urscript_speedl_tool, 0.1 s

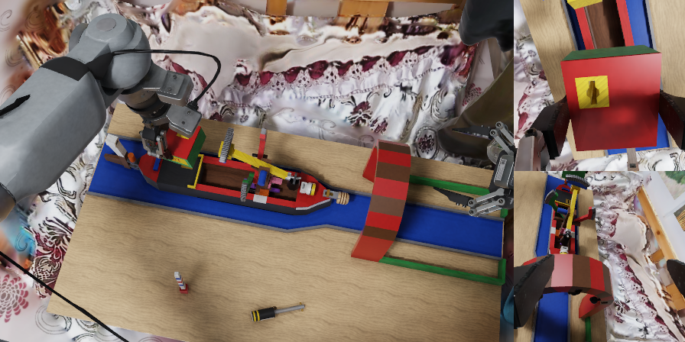R 281 820 380, -72 50 48, 28 -43 86, 91. L -145 981 492, 14 99 5, -36 10 -93, 66. Camera 1290, 0 92 40, 100 0 0

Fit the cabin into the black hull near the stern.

speedl(in_tool([0.000, 0.000, 0.000, 0.00, 0.00, 0.00]), a=5) # right
rq_move(23) # right
speedl(in_tool([-0.003, 0.000, 0.112, -0.09, 0.06, -0.33]), a=5) # left
rq_move(192) # left
